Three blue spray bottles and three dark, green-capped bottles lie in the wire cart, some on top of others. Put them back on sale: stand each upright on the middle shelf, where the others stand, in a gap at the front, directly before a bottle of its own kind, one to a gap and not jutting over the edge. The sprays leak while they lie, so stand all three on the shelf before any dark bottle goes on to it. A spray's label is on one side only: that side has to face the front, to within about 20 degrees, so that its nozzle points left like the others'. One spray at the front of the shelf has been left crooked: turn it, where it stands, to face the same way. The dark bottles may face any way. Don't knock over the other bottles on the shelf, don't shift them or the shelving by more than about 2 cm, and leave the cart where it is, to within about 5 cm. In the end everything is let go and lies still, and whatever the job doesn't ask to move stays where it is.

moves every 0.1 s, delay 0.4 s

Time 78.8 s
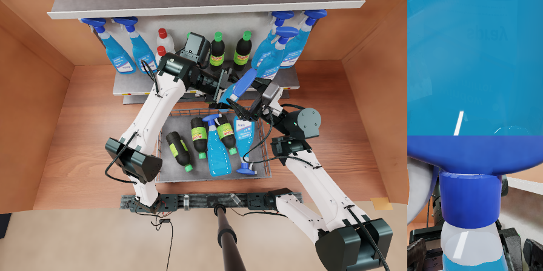C572 R523599318418477553557477579052 L530618321588547490527469591082

R500499499500499500460
L500500500500500500514
L500500500500500500512
L500500500500500500510
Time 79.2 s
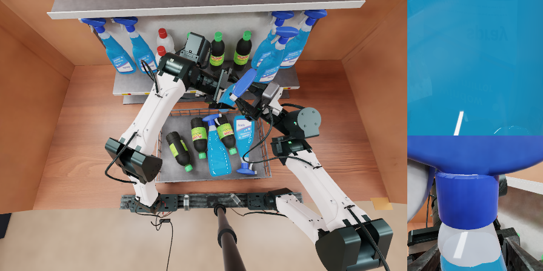C572 R523599319418477553558477578046 L530618321588547490527469591082

R502490497504501501490 L500509504499499503500
R503486495506501502490 L501519508497498505500
R503486495506502502490 L501521509497498505500
R502490496504502501490 L501521508497498505500
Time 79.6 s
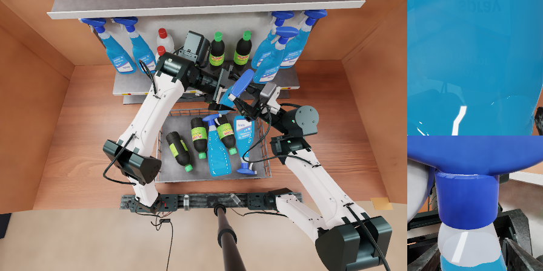C572 R522603320417481553556480581046 L530613319589544490527466590092

R502493497 L501520508497499505500
R502495498 L501516506497499504500
R501497500 L501509503
hold
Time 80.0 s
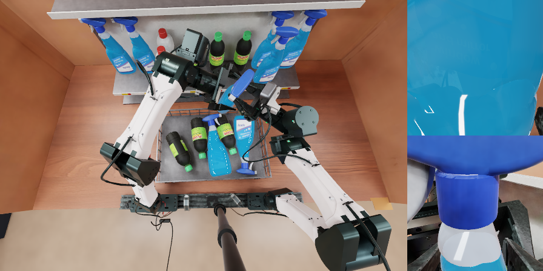C572 R522600319417478552556477580046 L530615319589545491527466590092

L500497499
L500497498
L500497498
L500498498
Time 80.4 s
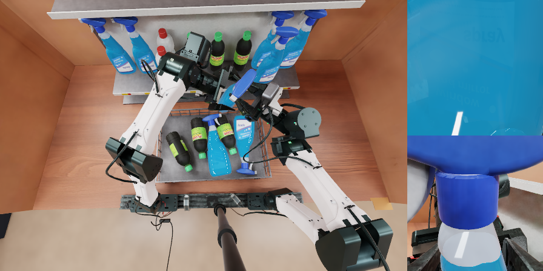C572 R523599318418477553557477579046 L530619321587548490527469591092

L500498499
L500498498
L500498499
L500498499
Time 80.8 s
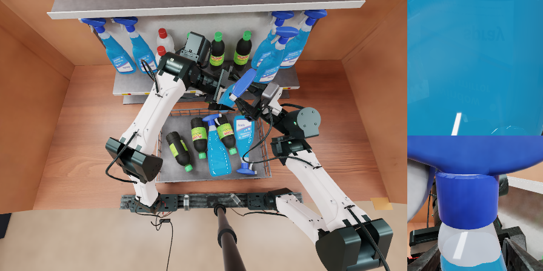C572 R523599319418477553558477579046 L530619321587548490527469591092

L500498499
L498496499500499499500
L495495500500497499500
L489492500500493499500
L484490499499490500500
R507502503500502500490 L474486499499487501500
R515503506500504500490 L467485501500485502500
R526503512499508501490 L460493497506489506500
R536503517498513501490 L458501491512495511500
R541502520496515502490 L462508489515500513500
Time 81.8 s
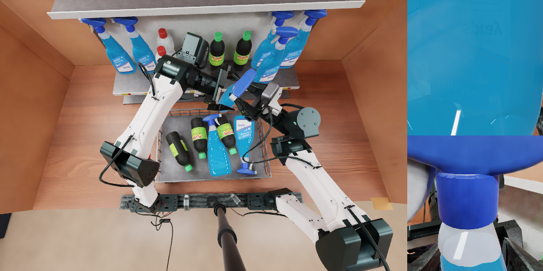C572 R523599319418477553558477579046 L528615321588547496521467592092

R543500520494516502490 L467511490517503513500
R541499519494516502490 L472513492516504512500
R541496517498515502490 L473514492516504513500
R543491515502515502490 L472513492516505513500
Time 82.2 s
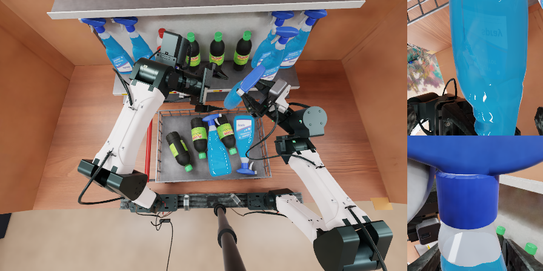C572 R534600324426479564567479571046 L514612318584553508517459590092

R544491514503514501490 L472512492515505513500
R545494513504513500490 L471511493515505513500
R545499513504512500490 L471512493515505513500
R544504513503512500490 L471513493515505513500
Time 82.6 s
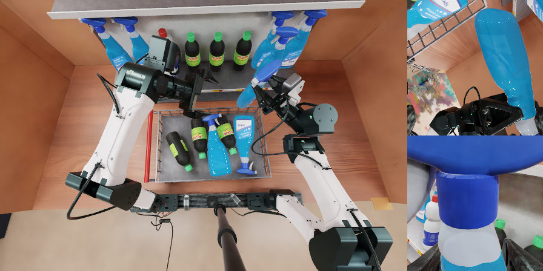C572 R545602330437482575577483561046 L508615315579560512525450583092

R543513514500511500490 L471513493514505513500
R543518513500510500490 L470513493514505514500
R543520512500510499490 L470513493514505514500
R543524513498509500490 L470512494514505514500
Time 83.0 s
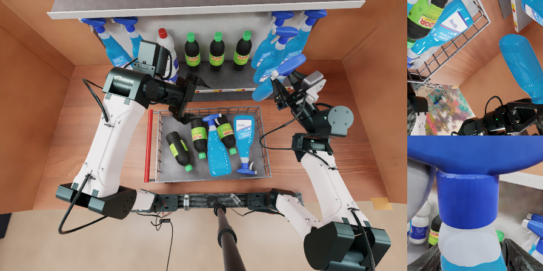C572 R562600334450477584587479545046 L499616312572567518537441572092

R543527513496509501490 L469512494513505515500
R542527513496509501490 L470512495513506515500
R541524517496509503490 L469512495512506515500
R540520520496509504490 L469512496513506515500
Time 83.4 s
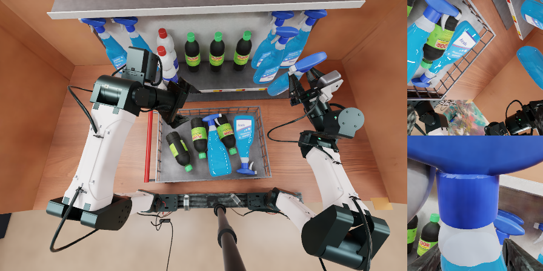C572 R574601337460474588591476534046 L492618311566571524546436562092

R540516523495509504490 L469511496512505515500
R539506529496510505490 L469510496513505515500
R538498533497511506490 L469510497513505515500
R535498535497511506490 L470510497513505515500
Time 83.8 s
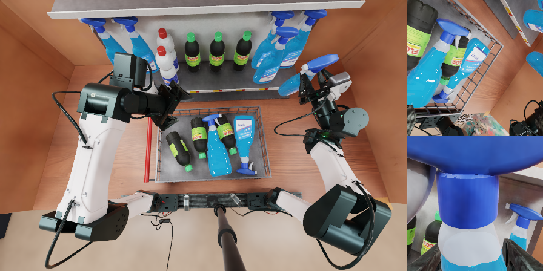C572 R586609342469477592594479526046 L484619309559575530557435551092

R530501538494510508490 L470508498513505515500
R524503542493509509490 L470508498512505515500
R519501543493508509490 L471508499512505515500
R510499544494507508490 L471508499513506516500
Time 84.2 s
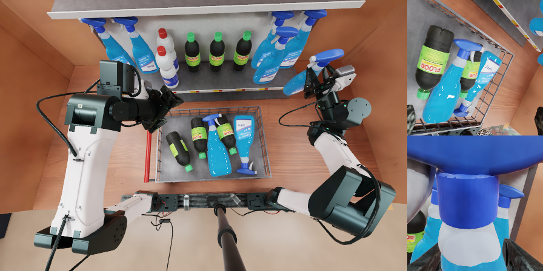C572 R597611351480482596597485518046 L475620308551577538567437539092

R504498544494506508490 L470508498513506516500
R502497540495506507490 L472508497512505515500
R500499539496505506490 L470508496513506517500
R498500539496504506490 L468508495514506519500
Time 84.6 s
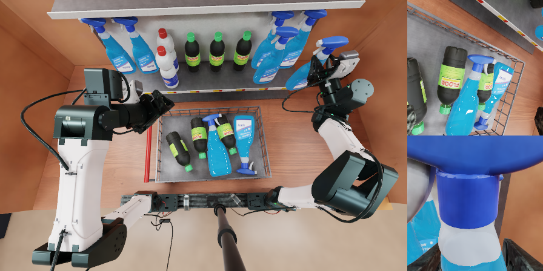C572 R603615367491494599600495509046 L466620307543577547577442526092

R500503528499502505490 L466508495515507522500
R501505515501501504490 L466509494515507523500
R502503506501500503490 L467510493514508523500
R502498504502500503490 L467511492513508523500
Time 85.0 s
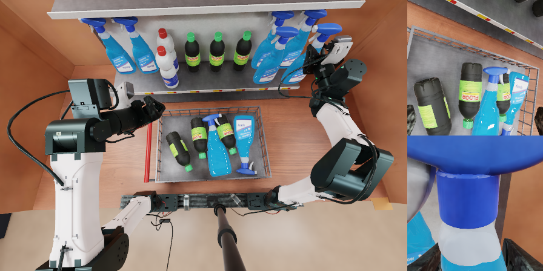C572 R602617379496502600600499504046 L457620306534574558586451513092

R501497503502499503490 L470510493512508522500
R500497503502498503490 L475510494511507520500
R500497503502498503490 L481509495509507517500
R499497503502498503490 L490509497505506511500
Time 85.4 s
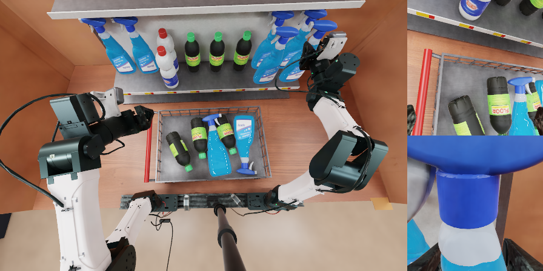C572 R602619381498502600600500502046 L446620304522569569595469501092

R500498503501498503490 L492509498503505508500
R500499503 L492509499503504507500
R499497502 L491509499504503507500
R498496501 L492507498504503506500
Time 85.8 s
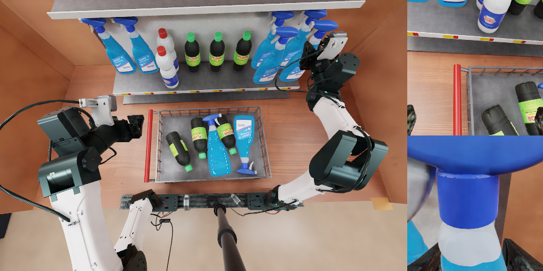C572 R602618381499501600600501501046 L440621303514565575599484495092

R499496500 L492508498504503506500
R499497500 L491508498504503506500
L494509499502503504500
L498508499501503502500
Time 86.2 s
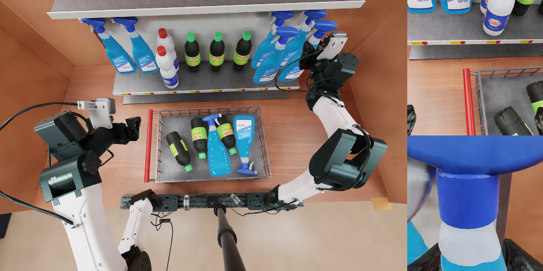C572 R602619382497501600600503502046 L437621302511561578599492492092

L500508500
L500508500
L499508501
L499508501
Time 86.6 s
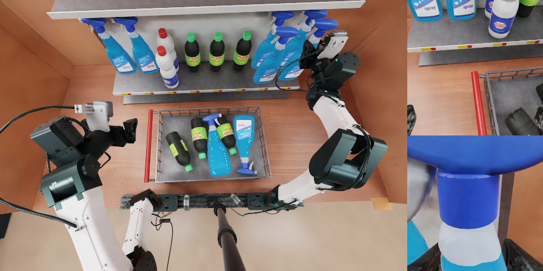C572 R602618382497501600600503503046 L435621302510559580599497490092

L499507500
L499504500
hold
hold
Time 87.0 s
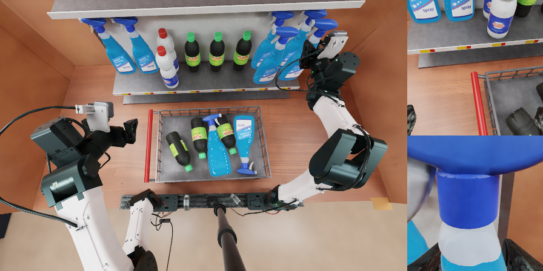C572 R602618382497501600600503503046 L435622302511559580599497488092

hold
R500505500
R500509501501500499490
R500510501
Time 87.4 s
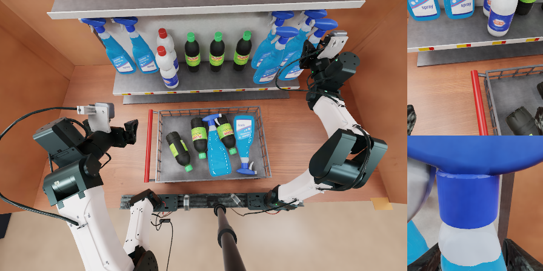C572 R602618382497500600600503503046 L435623302511559580599497488092

R500518500
R500524500496500500490
R500527500496500500490
R499528499496500500490
R499530499496500501490
R499534498495500501490
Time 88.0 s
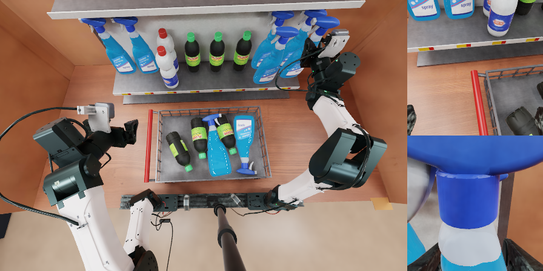C572 R602616382497496600600501503046 L435623302511559580599497488092

R500535498494500501490
R500534498493500501490
R499531498493500501490
R498527497494499501490
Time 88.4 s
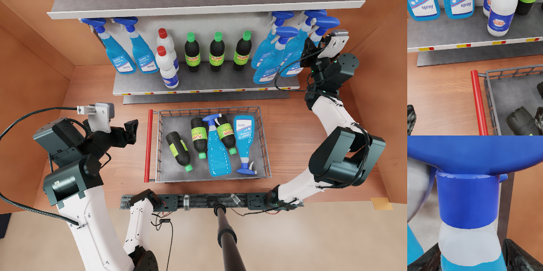C572 R602617382497494600600501503046 L435623302511559580599497488092

R498527497494500501490
R498527497494500501490
R499522498495500501490
R500513499497500500540
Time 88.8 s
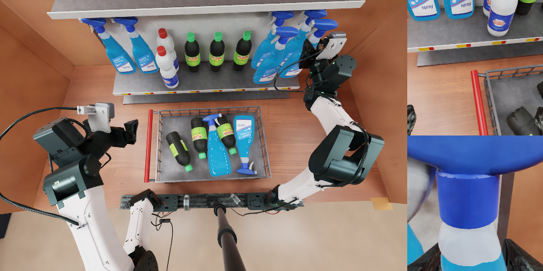C572 R602619383497495600600501503046 L435623302511559580599497488092

R500508499498500500540
R500509499498500500539
R500512499497500501509
R500511499497500501500
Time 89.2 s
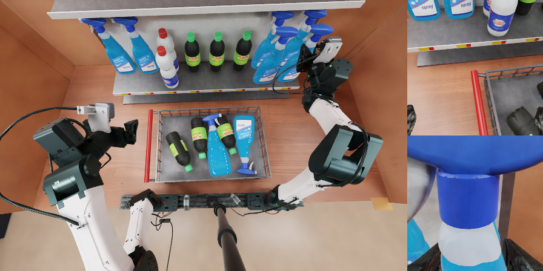C572 R602622382496497600600502504069 L435623302511559580599497488092

R500511499497500501500
R500509500
R500508500
R500506500
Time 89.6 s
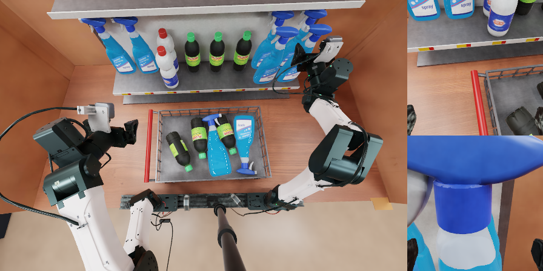C572 R602622382496497600600501504092 L435623302511559580599497488092

R500505500
R500503501
R500502501
hold
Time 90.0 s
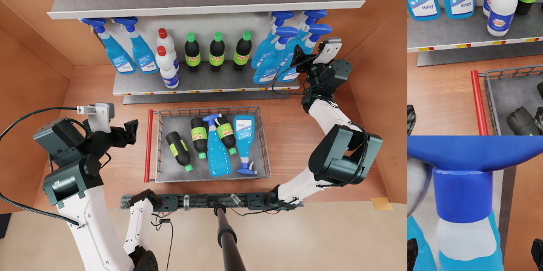C572 R602624382496498600600502504092 L435623302511559580599497488092

hold
R500501496
R501501492499502500500
R500501483500504500500
R501493475502506499500
R499484465502507499500
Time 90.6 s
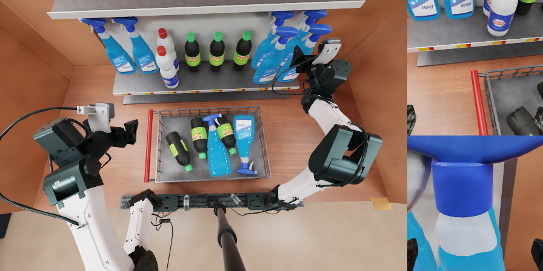C572 R602624382496499600600502504092 L435623302511559580599497488092

R497479459502508498500
R498478469503506498500
R490486474498504498500
R481498476492502499500
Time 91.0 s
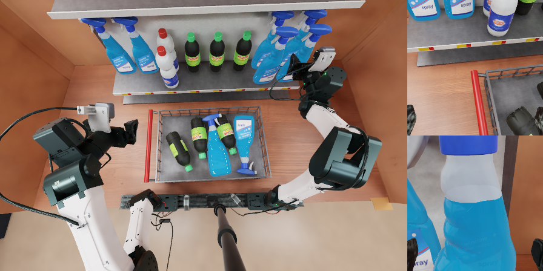C572 R601631375499505600600504501092 L435623302511559580599497488092

R472501473490501499500
R469495473492500497500
R470495473491501497500
R472499474490501497500
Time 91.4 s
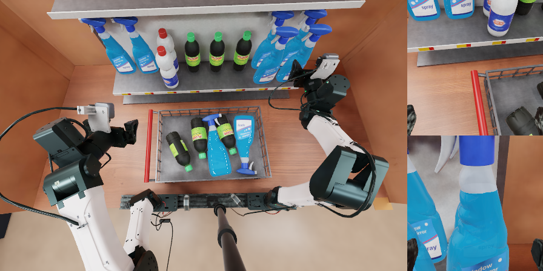C572 R596631363502514599600504498092 L435623302511559580599497488092

R473501474490501497500
R474502474490501496500
R475503474491501496500
R475503474491501496500
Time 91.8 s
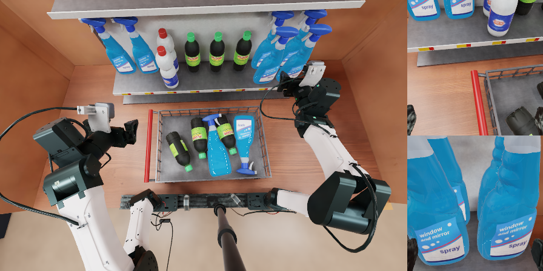C572 R585633355499528596600503500092 L435623302511559580599497488092

R476504473490501497500
R476504474490501497500
R476502475491502498500
R475500475491502499500
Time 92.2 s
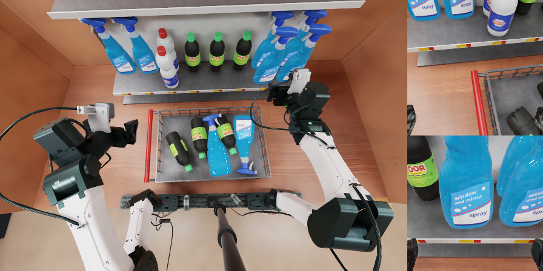C572 R574638346497543590600501503092 L435623302511559580599497488092

R476497477492503500500
R476492479494503500500
R476487480495504501500
R476484481496504501500
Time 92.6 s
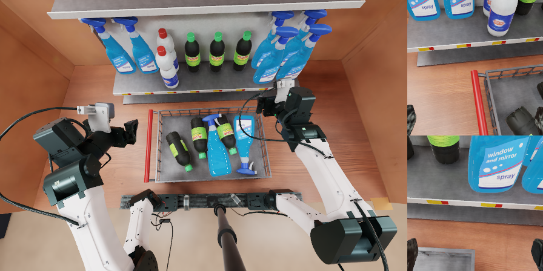C572 R564645335495560580600497508092 L435623302511559580599497488092

R475484482497504502500
R474486482496504502500
R475487481496505502500
R474488482496505501500
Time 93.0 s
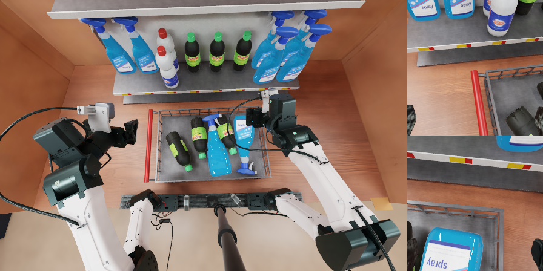C572 R553651323495574567599496512092 L435623302511559580599497488092

R473492482495505501500
R473495483494505501500
R473498482493505501500
R473500481493505500500
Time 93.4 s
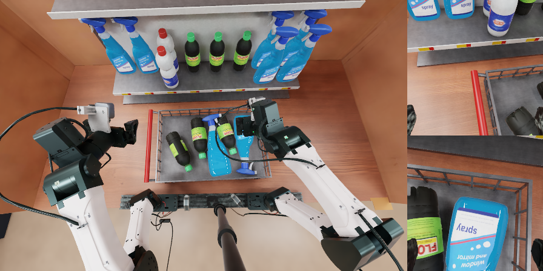C572 R544652314495581559599495515092 L435623302511559580599497488092

R472500482493504500500
R471503482493504500500
R471505482493505500500
R471506481492505500500
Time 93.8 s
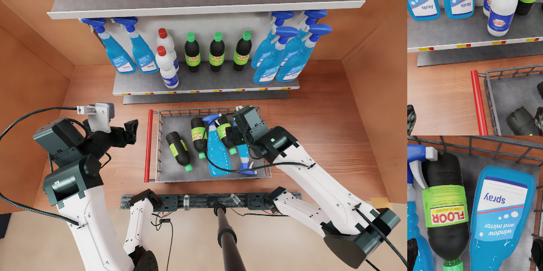C572 R536655303497589546598494518092 L435623302511559580599497488092

R471509483492505500500
R472509486492505501500
R475509488493505501500
R478507491494504502500
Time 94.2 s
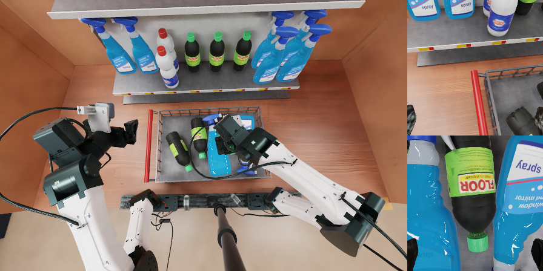C572 R528660294502594534598491520092 L435623302511559580599497488092

R483502496497504502500
R486502498498504503500
R487502500499503503500
R488504500499503502500
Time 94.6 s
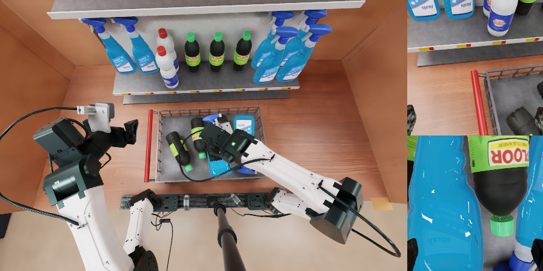C572 R521666288505597524597490520092 L435623302511559580599497488092

R489505500
R489505501499502502500
R490505501
R490506500499502501500
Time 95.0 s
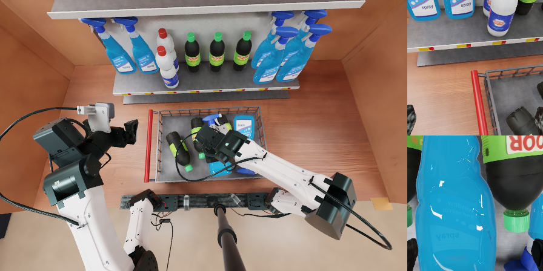C572 R519668286505598520598491519092 L435623302511559580599497488092

R491506500
R493504501
R494502502
R494501503
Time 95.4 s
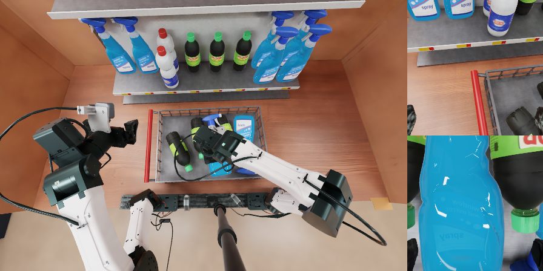C572 R518670285505598518598491519092 L435623302511559580599497488092

R494501503
R495501502
R495500502
R496500502
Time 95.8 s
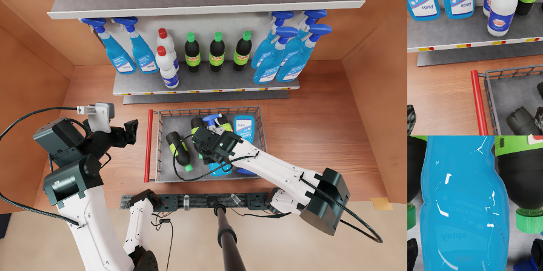C572 R517671285505598518598491519092 L435623302511559580599497488092

R497499502
R497499502
R498498502
R498498502
R498498502
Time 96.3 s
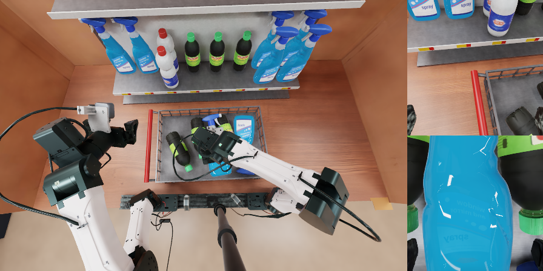C572 R517671285505598518598492517092 L435623302511559580599497488092

R498498502
R499498502
R499498501
hold
hold
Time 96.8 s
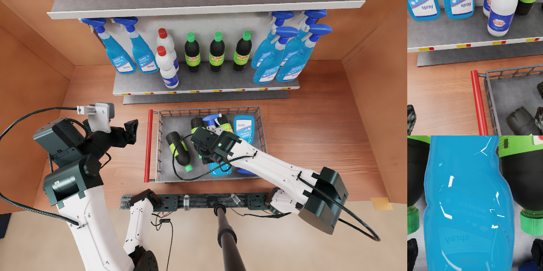C572 R516671285505598518598492517092 L435623302511559580599497488092

hold
hold
R499507502499500501500
R498514504499500502500
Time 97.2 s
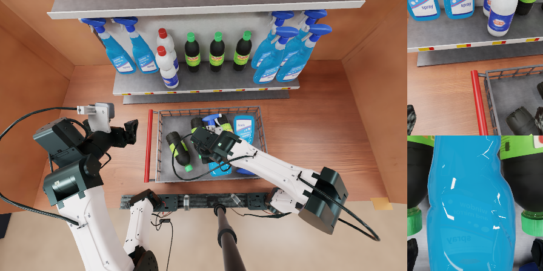C572 R516671285505598518598492517092 L435623302511559580599497488092

R500513503
R506512497496500499500
R509511494496500498500
R509510495496500498500
R509510495496500498500
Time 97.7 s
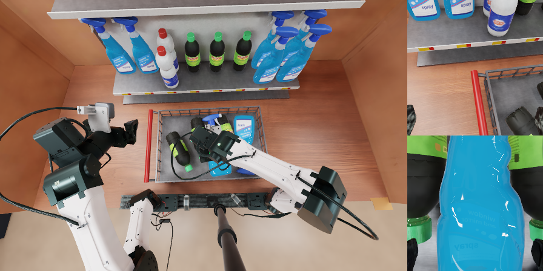C572 R513672288501598521598496517092 L435623302511559580599497488092

R509510494496500498500
R507512496497499498500
R504513499
R502514501
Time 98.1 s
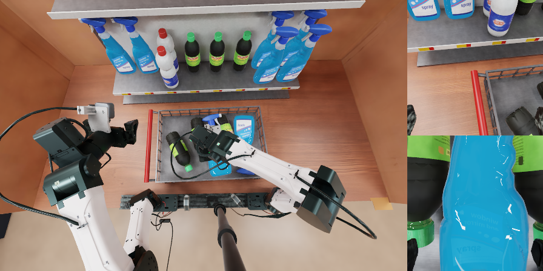C572 R514673287501598519599495516092 L435623302511559580599497488092

R503514501
R503514500
R502514500
R502511500
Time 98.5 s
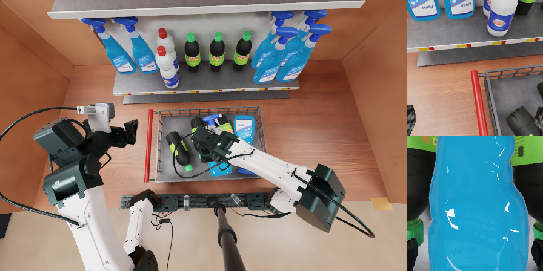C572 R515677287502598518598495517092 L435623302511559580599497488092

R502509500
R501509500
R501509500
R501510500
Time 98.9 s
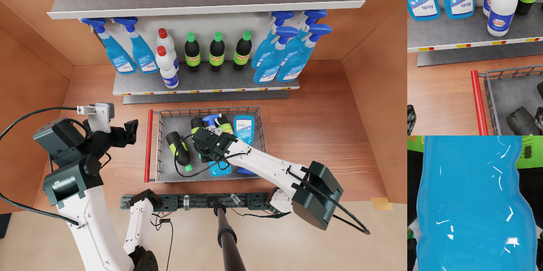C572 R515680288502598518598495517092 L435623302511559580599497488092

R501510500
R501508499
R501505499
R501503499
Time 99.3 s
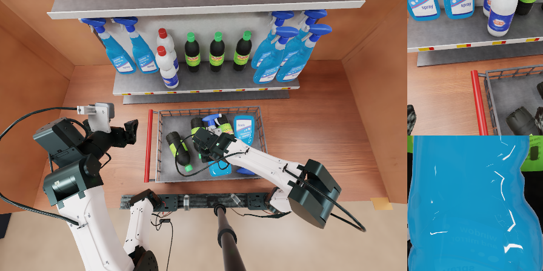C572 R515683288502598518598495517092 L435623302511559580599497488092

R501502499
R501502499
R501502499
R501502499
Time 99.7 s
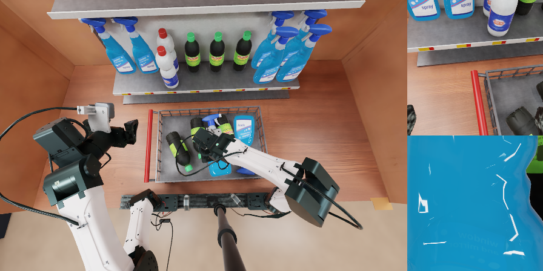C572 R515684288502598518598495517092 L435623302511559580599497488092

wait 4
R500500500500501500460
R500500500500501500460
R500500500500501500460
R500500500500501500460
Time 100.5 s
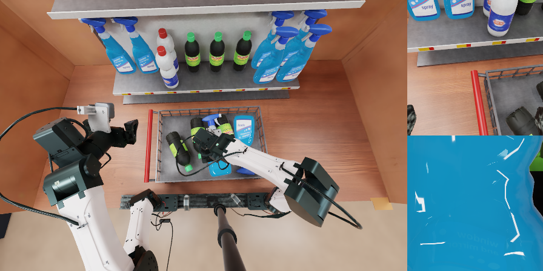C572 R515684288502598517598494518091 L435623302511559580599497488092

R500500500500501500460
R502490502
R504481504
R505465508
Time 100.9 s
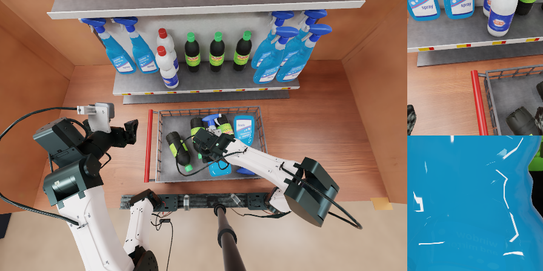C572 R515684288502598517598494518088 L435623302511559580599497488092

R504451513502501502490
R500445517505501505490
R497442522508501506490
R493451519510500507490
R491461516510499508490
